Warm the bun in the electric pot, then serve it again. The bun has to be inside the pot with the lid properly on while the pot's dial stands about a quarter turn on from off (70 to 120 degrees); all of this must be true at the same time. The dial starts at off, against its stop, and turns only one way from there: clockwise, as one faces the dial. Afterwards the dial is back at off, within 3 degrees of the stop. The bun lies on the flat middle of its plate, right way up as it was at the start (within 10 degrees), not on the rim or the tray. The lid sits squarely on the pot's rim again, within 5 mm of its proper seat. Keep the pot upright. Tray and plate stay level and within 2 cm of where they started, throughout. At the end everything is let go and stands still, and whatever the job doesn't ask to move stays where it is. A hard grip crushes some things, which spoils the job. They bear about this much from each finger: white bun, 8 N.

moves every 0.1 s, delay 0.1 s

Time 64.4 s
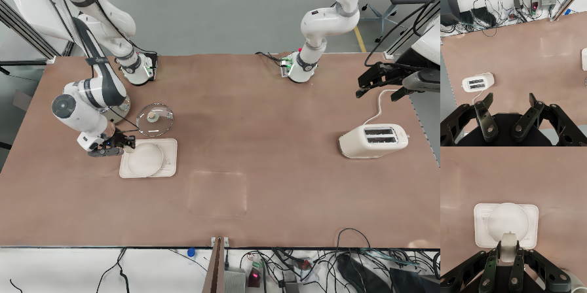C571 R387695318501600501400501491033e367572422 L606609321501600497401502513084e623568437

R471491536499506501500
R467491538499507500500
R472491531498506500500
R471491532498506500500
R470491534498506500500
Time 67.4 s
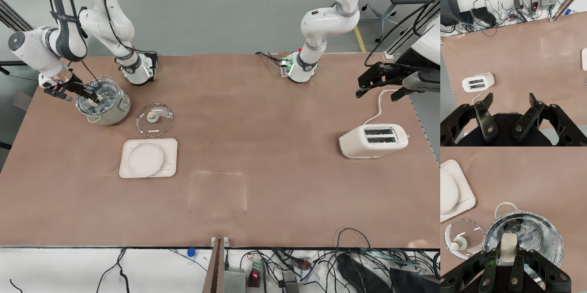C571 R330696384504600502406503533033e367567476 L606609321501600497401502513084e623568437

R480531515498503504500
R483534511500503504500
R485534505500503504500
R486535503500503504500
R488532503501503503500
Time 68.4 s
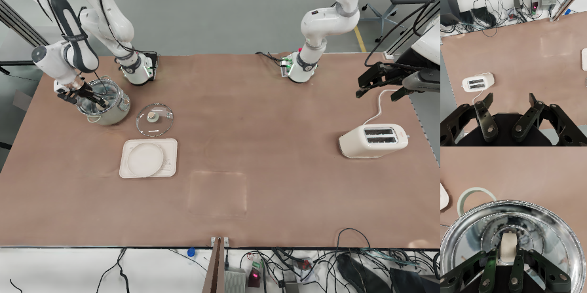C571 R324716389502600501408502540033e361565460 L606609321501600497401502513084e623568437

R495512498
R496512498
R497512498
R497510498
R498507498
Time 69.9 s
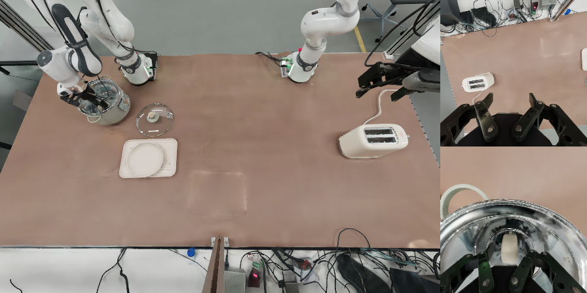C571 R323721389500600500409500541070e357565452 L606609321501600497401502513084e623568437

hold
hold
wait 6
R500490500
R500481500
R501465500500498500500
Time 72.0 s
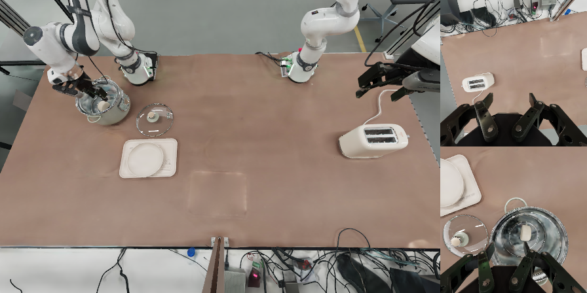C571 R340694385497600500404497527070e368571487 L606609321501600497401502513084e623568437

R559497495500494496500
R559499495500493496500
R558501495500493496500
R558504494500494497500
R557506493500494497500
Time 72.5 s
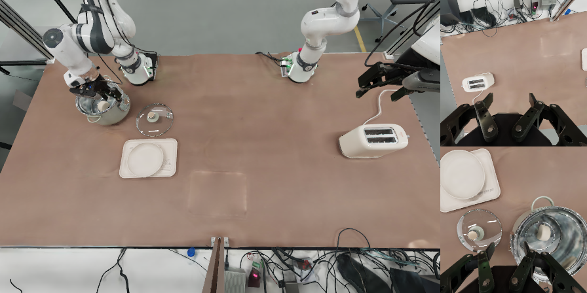C571 R358694382497600500402497518070e365571487 L606609321501600497401502513084e623568437

R557510492501494497500
R557513491502494496500
R557515490502494496500
R557517488502494496500
R557519488503494496500
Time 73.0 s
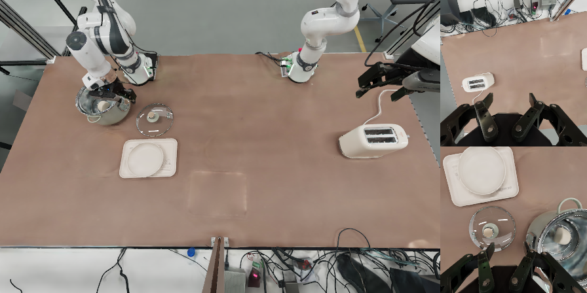C571 R375698380497600498401497510070e363569482 L606609321501600497401502513084e623568437

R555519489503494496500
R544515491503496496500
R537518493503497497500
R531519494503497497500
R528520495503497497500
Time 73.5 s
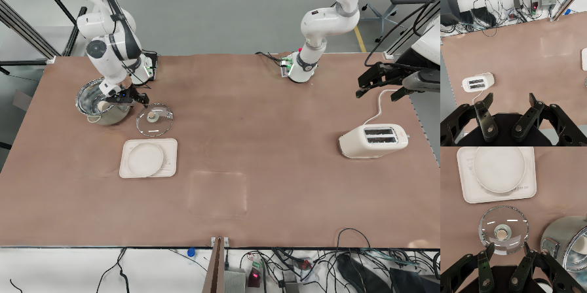C571 R388704377497600498400497502070e365566469 L606609321501600497401502513084e623568437

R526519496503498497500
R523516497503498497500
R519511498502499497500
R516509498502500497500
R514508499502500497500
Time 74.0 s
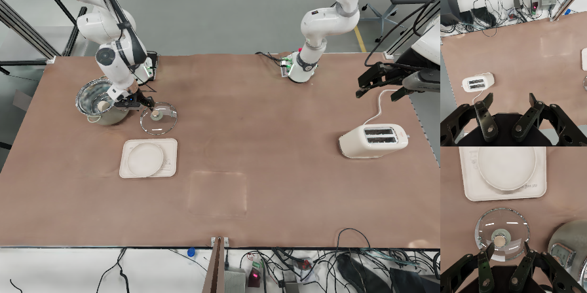C571 R393710376497600499400497499070e367565460 L606609321501600497401502513084e623568437

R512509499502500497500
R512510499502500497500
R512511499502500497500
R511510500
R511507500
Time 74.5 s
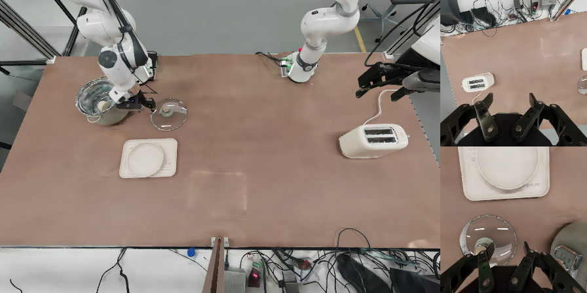C571 R394712376498600499400498499070e368565456 L606609321501600497401502513084e623568437

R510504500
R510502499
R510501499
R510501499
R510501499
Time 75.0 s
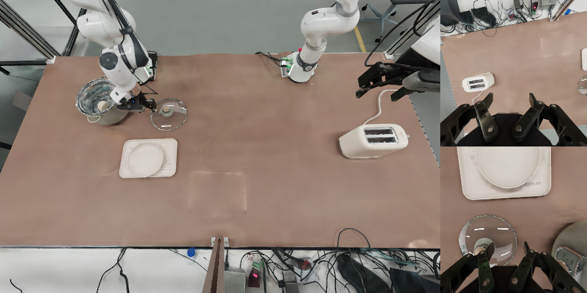C571 R394714376499600499400499499070e368565454 L606609321501600497401502513084e623568437

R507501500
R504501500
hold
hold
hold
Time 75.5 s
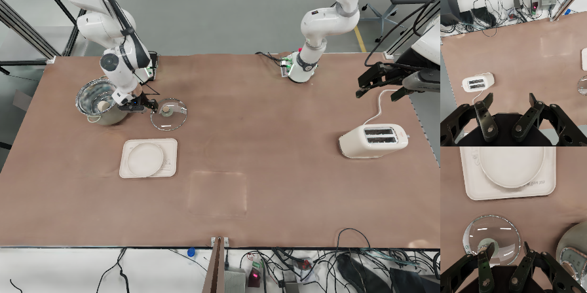C571 R397714375500600500400500499070e369565453 L606609321501600497401502513084e623568437

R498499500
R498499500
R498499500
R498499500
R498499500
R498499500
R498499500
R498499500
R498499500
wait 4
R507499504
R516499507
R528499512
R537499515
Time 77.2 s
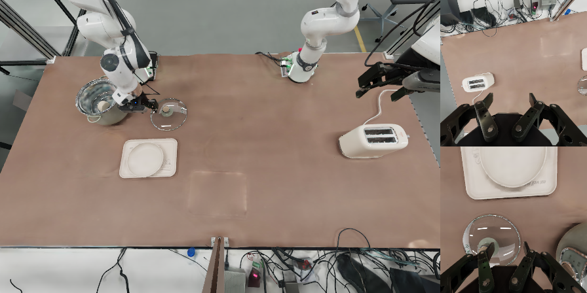C571 R397714376500600501400500498070e369565453 L606609321501600497401502513084e623568437

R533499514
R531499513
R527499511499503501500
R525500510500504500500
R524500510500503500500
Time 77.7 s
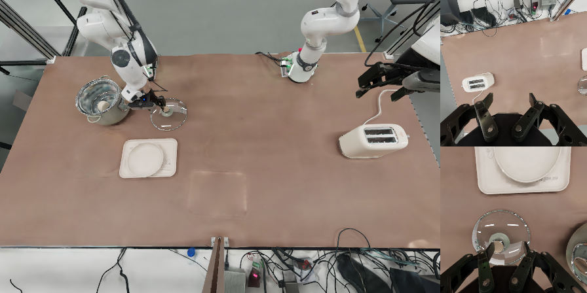C571 R407714380500600500400500496070e370565454 L606609321501600497401502513084e623568437

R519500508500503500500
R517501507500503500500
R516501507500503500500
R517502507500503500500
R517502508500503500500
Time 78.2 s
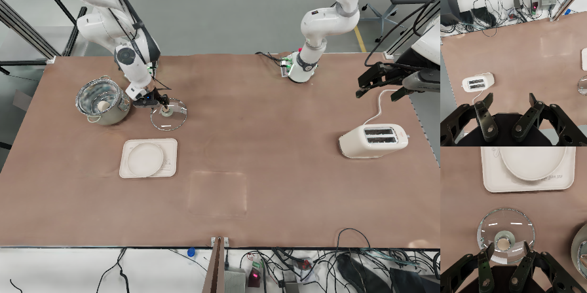C571 R411714381500600500400500496070e371565455 L606609321501600497401502513084e623568437

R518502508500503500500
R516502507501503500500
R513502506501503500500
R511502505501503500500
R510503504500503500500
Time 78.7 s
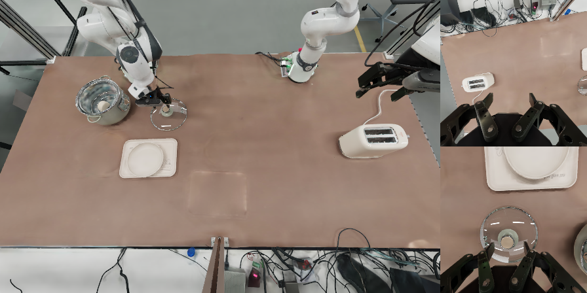C571 R414713383500600500400500496070e371565455 L606609321501600497401502513084e623568437

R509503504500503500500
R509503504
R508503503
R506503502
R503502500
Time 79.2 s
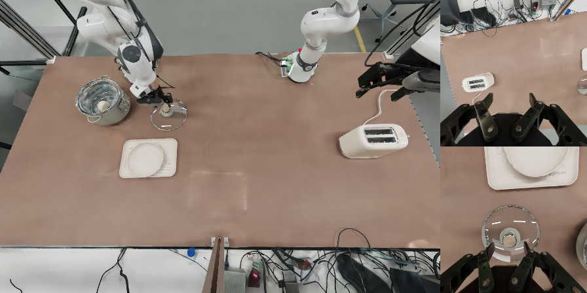C571 R416713384500600500400500499070e372565455 L606609321501600497401502513084e623568437

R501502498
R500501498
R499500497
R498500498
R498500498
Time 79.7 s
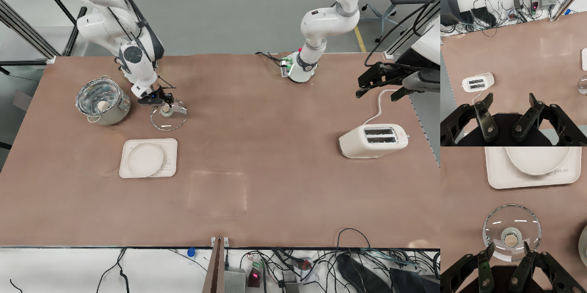C571 R417714384500600500400500499070e372565454 L606609321501600497401502513084e623568437

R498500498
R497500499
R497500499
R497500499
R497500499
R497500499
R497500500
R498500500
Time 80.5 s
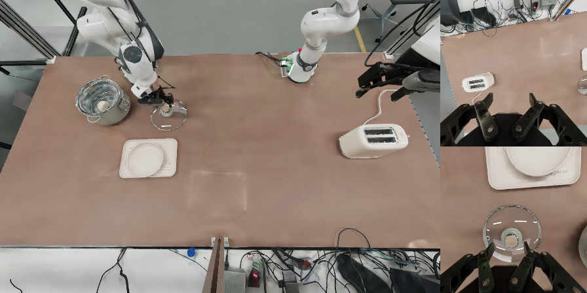C571 R417714384500600500400500499070e372565454 L606609321501600497401502513084e623568437

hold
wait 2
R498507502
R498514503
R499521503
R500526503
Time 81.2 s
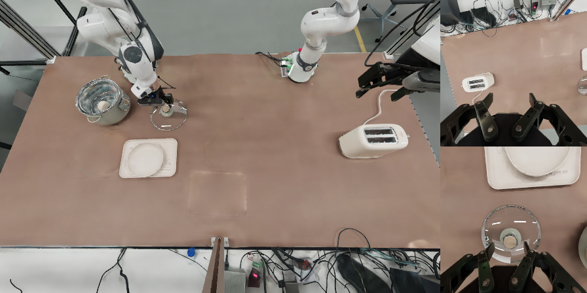C571 R416715384500600499400500498070e372565452 L606609321501600497401502513084e623568437

R502527502
R503526501
R504518501
R504511500
R505504499
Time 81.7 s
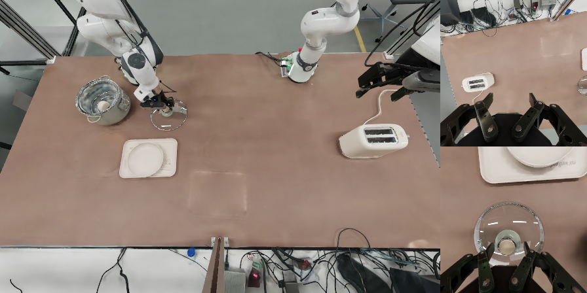C571 R415724385499600499400499498070e374567443 L606609321501600497401502513084e623568437

R505500498
R505498498500501500478
R505498498500501500478
R504499498501500500480
R502500499
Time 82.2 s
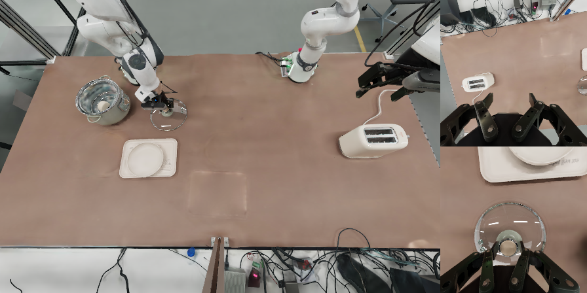C571 R416724385500600499400500499050e375567441 L606609321501600497401502513084e623568437

hold
hold
hold
hold
hold
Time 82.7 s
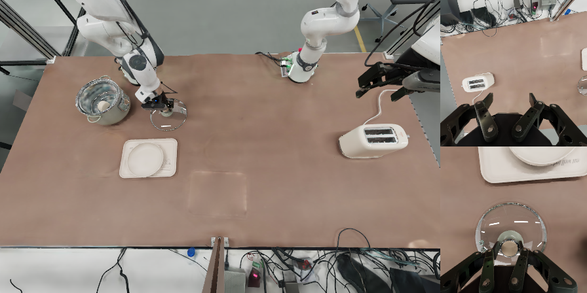C571 R416724384500600500400500499048e375567441 L606609321501600497401502513084e623568437

hold
hold
R499499500500500500460
R500499500500500500460
R500499500499500500460
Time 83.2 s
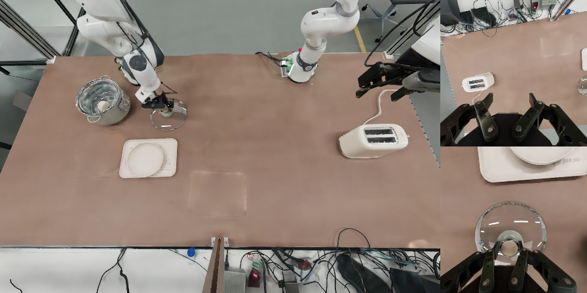C571 R416724384500600501400500499047e375567441 L606609321501600497401502513084e623568437

R500499500499500500460
R500499500499500500460
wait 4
R500491500
R500482500
R498468500
R496454500
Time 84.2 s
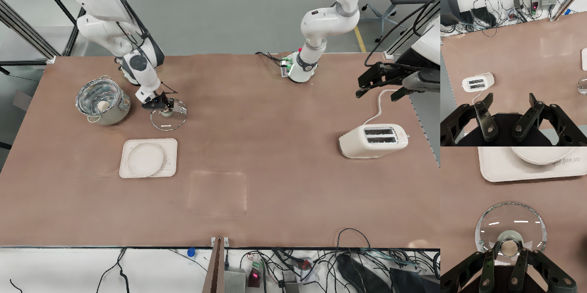C571 R416724385499600501400499499047e375567443 L606609321501600497401502513084e623568437

R490435499
R485421501
R473417504497499497490
R463418507497499496490
R453428511497500495490
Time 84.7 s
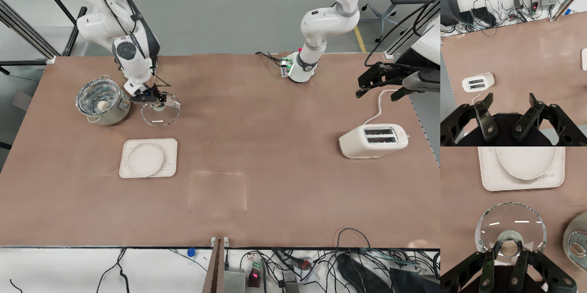C571 R409705384496600502400496499047e368566465 L606609321501600497401502513084e623568437

R446438514498500495490
R449453515498499495490
R451463512498499496490
R453470509498499497490
R466478505498498498490
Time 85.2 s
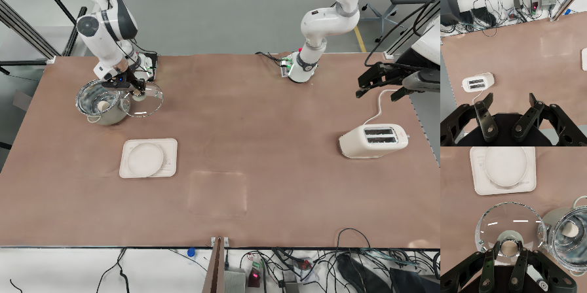C571 R390687387498600502400498500047e359573492 L606609321501600497401502513084e623568437

R466480504498498497490
R464480504498498497490
R458479505498498497490
R467481504498498497490
R466481505497498497490e506521528
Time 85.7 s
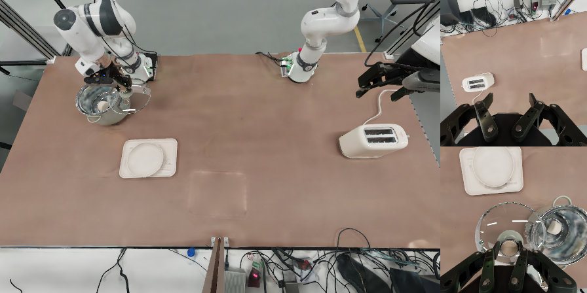C571 R375682389498600502400498501047e359579501 L606609321501600497401502513084e623568437

R464482506497498498490e508520527
R458482507497498498490
R466484505497498498490
R465485505497498497490
R464485505498497497490
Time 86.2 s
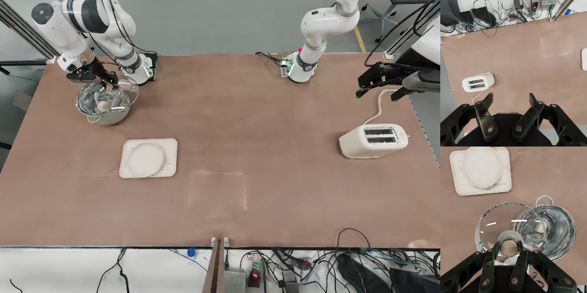C571 R360679390498600502400498501047e363582506 L606609321501600497401502513084e623568437

R459485506498497497490
R467486505498497497490
R466486504498498498490
R463487503498498498490
R457487503498498498490
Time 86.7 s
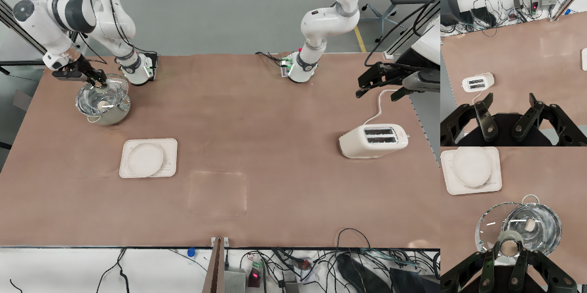C571 R346678393498600502400498501047e366584508 L606609321501600497401502513084e623568437

R465488502498498498490
R465495502498498498490
R467502500499497498490
R468507499499497498490
R473507496499497498490
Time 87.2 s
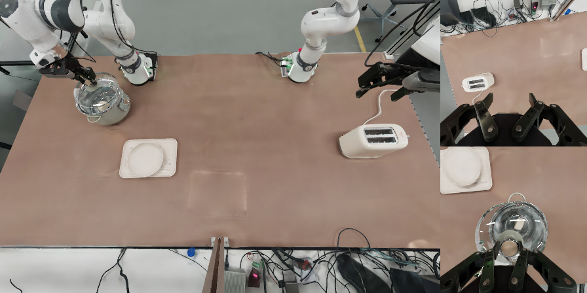C571 R333678396498600501400498501047e368584507 L606609321501600497401502513084e623568437

R481511495499498498490
R487513494
R491513493
R493512494
R495508494498498499490
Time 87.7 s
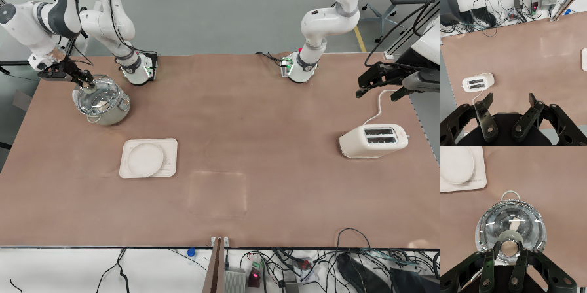C571 R327683396499600502400499501047e368580503 L606609321501600497401502513084e623568437

R495506495498498499490
R496506495498498499490
R496507495498498499490
R496508495498498499490e491497497
R496507495498498499490e491498497
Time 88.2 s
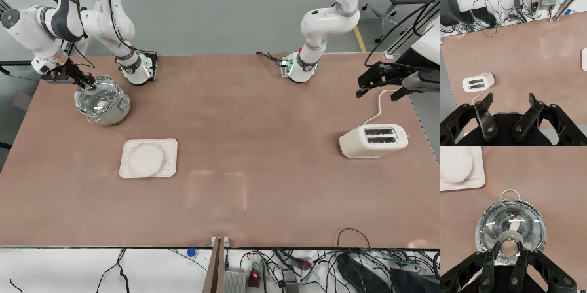C571 R327686396499600502400499501047e367579501 L606609321501600497401502513084e623568437

R497504495498498499490
R499501493498498499490
R500499492498498499490
R500498492497498499490
R500498492498498499490
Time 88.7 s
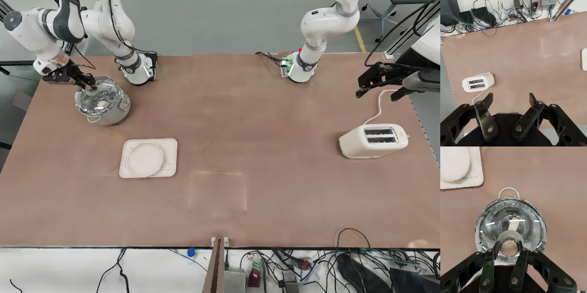C571 R326688396499600502400499501047e367578501 L606609321501600497401502513084e623568437

R500498493498498499490
R501499495
R500499497
R500498498
R499498499
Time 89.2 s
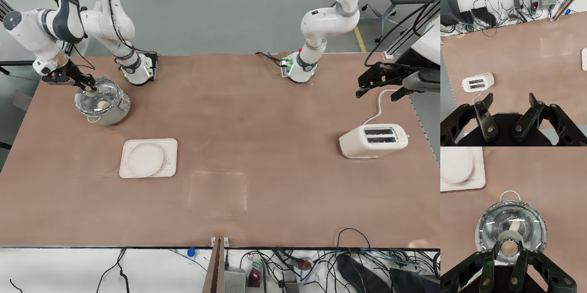C571 R327688395500600500400500499047e365578501 L606609321501600497401502513084e623568437

R498498499
hold
hold
hold
hold
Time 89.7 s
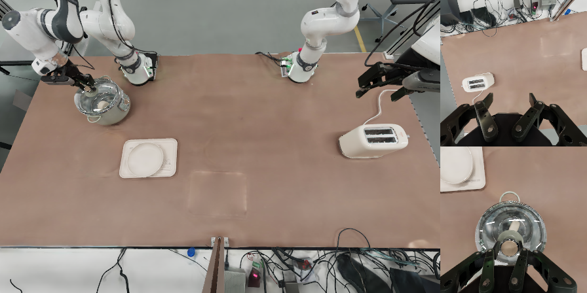C571 R326687394500600500400500499047e365578500 L606609321501600497401502513084e623568437

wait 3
R501502501
R501505501
R501507501
R501509501
R501508501
R501506500
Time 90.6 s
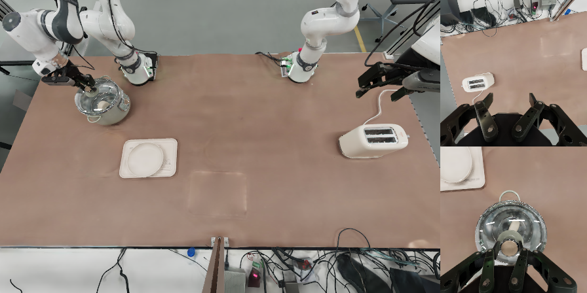C571 R326688395500600501400500499047e365578500 L606609321501600497401502513084e623568437

R501505500
R501504500
R501504500
R501503500
R501505501
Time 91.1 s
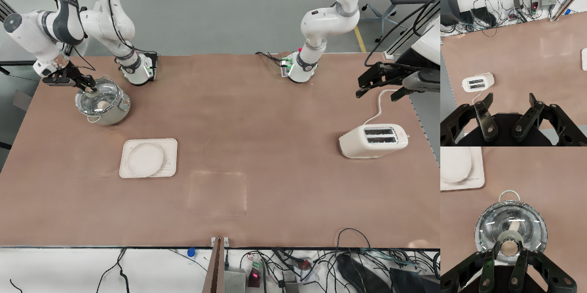C571 R326689394500600501400500499047e364577499 L606609321501600497401502513084e623568437

R500505501
R500505501
R499505501
R499504501
R499503501
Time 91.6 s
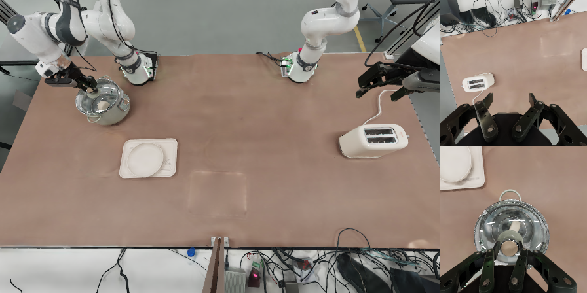C571 R327691394500600500400500499047e364577499 L606609321501600497401502513084e623568437

R499503501
R499503501
R499503501
R499503501
R499503501
R499502501
R499502502
R499502502
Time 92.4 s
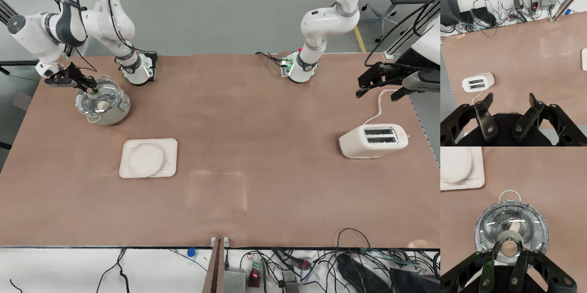C571 R326691394500600499400500499047e364577498 L606609321501600497401502513084e623568437

R499502502501500500524
R499502502501500500524
R499502502501500500524
R500502502501500500516
R500500501
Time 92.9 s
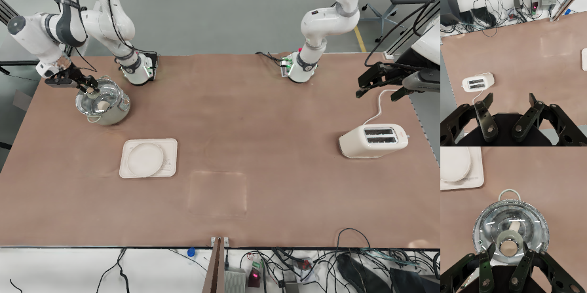C571 R326692395500600500400500499068e364577498 L606609321501600497401502513084e623568437

hold
R501497499
R501497499
R501497499
R501497499
R501497499
R501497499
R501487499
R501477499
